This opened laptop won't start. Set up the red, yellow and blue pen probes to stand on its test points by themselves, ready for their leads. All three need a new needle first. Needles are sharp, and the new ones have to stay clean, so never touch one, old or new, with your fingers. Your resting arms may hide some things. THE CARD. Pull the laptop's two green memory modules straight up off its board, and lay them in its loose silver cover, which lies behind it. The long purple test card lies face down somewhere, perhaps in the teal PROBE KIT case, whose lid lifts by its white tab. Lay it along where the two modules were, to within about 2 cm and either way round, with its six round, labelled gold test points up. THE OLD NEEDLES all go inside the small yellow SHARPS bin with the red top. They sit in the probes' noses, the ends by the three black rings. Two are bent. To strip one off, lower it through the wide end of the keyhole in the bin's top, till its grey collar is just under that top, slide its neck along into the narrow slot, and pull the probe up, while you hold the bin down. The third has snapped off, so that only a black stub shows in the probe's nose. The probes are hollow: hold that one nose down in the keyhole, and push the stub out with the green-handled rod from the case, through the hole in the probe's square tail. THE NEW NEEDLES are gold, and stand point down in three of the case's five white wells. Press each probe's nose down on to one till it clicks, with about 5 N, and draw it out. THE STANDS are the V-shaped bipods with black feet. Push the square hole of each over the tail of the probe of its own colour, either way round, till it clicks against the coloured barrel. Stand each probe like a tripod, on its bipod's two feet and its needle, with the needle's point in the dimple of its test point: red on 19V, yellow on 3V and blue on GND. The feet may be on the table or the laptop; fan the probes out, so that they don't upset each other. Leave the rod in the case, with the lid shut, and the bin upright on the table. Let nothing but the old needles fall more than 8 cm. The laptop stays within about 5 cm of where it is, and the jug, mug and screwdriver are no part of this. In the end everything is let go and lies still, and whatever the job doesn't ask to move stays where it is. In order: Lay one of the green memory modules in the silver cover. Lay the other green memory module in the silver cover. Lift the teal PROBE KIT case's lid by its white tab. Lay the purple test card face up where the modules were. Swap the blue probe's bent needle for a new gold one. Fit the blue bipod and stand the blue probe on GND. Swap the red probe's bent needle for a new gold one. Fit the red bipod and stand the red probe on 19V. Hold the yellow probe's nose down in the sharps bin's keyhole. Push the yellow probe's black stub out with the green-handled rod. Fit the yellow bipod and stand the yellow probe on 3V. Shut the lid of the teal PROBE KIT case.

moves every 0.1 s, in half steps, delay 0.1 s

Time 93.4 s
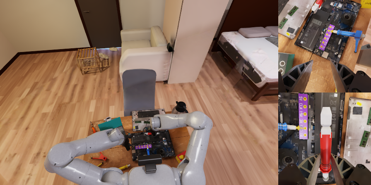C548 R522781375489599510487489599018e585669343 L476763347531593518550500413033e406658296

R541470493502510524490 L568510460503510492500
R526480496501508516490 L542508474502506496500e498516520
R527482492501508516490 L542510474501506494500e500520524
R531478487502508522490 L558510475503508490500
R541476485502510524490 L567514464503510492500
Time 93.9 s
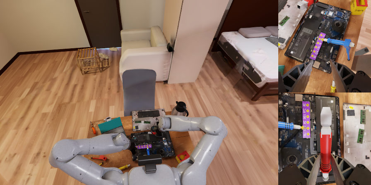C548 R530775373472595512495486599018e602669333 L489765341538590520545501411033e407661302

R527484492501508516490 L544510474500506496500
R525486490501508516490 L544510474501508494500e513520537
R531482485502508522490 L560512479503508492500e518530550
R540482481500510526490 L571516470503510490500
R525486490500508518490 L546512476503508492500
